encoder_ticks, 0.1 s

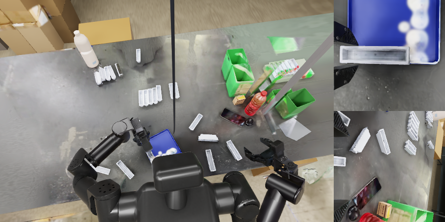R joints 34 -9 -60 -139 -5 41 74, 272 -446 236, 76 29 -58, 38 -92 3, 103. L joints -43 43 -59 -98 -37 -21 -86, 390 160 54, -1 0 -100, -39 92 0, 36. Camera -26 19 1268, 46 -2 -89, -9 -100 -2
2429,1951,1369,464,1993,2513,2888,103,1555,2535,1372,936,1622,1813,1066,36

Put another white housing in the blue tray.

2429,1951,1369,464,1993,2513,2888,103,1562,2580,1400,856,1653,1855,1030,37
